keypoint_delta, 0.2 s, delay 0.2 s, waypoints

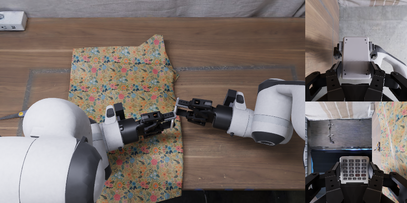R 86 951 465, -97 -1 24, -1 100 0, 53. L 54 951 424, 96 -1 27, -1 -100 1, 54. Camera 1146, 0 89 46, 100 0 0

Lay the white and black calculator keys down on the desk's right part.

R499498500500537499501469499 L500501500501540499500460500
